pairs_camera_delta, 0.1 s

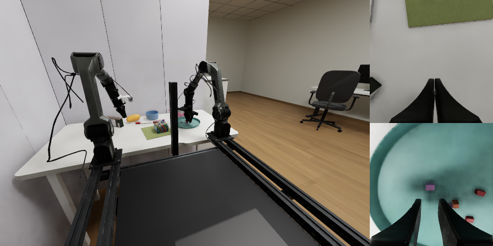R 31 -18 1084, 1 93 37, -76 -24 61, 21. L -393 -47 893, 24 86 46, 41 34 -85, 0. Camera 442, 0 -92 -39

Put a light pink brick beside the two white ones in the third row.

R: position x=-8 y=+6 z=-8 rotation rx=+0.0 ry=-0.9 rz=-0.4 grip=+3
